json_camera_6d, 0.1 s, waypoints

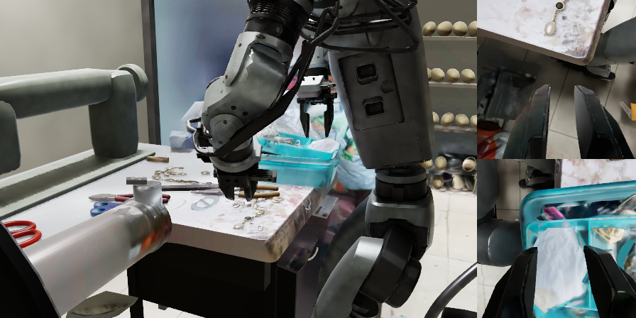R 164 -56 926, 0 100 -3, -91 1 41, 34. L 3 51 617, 9 61 78, 99 4 -14, 17. Camera 311, 0 -96 -28
{"right": {"position": [0.164, -0.056, 0.926], "rotation": [-0.406, -0.026, -0.913, -0.914, 0.010, 0.406], "gripper": 0.034}, "left": {"position": [0.003, 0.051, 0.617], "rotation": [0.117, -0.788, 0.605, 0.989, 0.037, -0.142], "gripper": 0.017}}

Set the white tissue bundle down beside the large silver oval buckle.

{"right": {"position": [0.165, -0.055, 0.926], "rotation": [-0.405, -0.028, -0.914, -0.914, 0.012, 0.405], "gripper": 0.035}, "left": {"position": [0.003, 0.051, 0.617], "rotation": [0.122, -0.782, 0.612, 0.988, 0.039, -0.148], "gripper": 0.017}}
